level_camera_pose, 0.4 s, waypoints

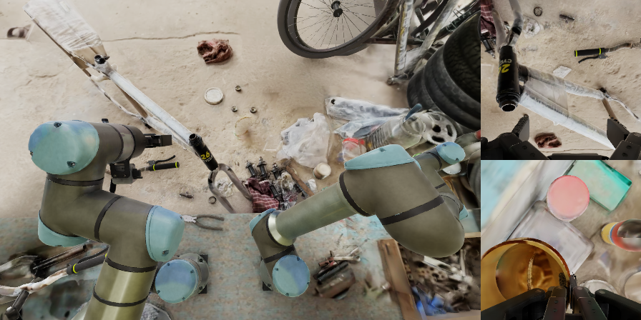R 703 949 295, 0 100 0, -64 0 76, 5. L -235 553 284, 1 87 49, -100 3 -3, 88. Camera 1135, 3 93 38, 100 -3 0
R676737324500600500436500576005 L441638321501587549400503497088

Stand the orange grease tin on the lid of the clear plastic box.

R676742324500600500435500576000
